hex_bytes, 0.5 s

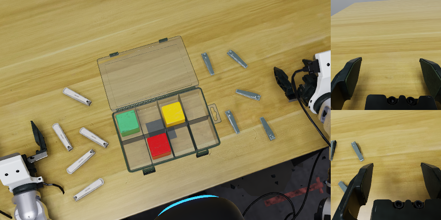R 266 866 348, -33 49 81, 94 13 30, 65. L -316 884 211, -33 6 94, 94 9 32, 82. Camera 918, 0 96 28, 100 0 0

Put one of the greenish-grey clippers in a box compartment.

64364359E81462371B6DF800800800800800800000
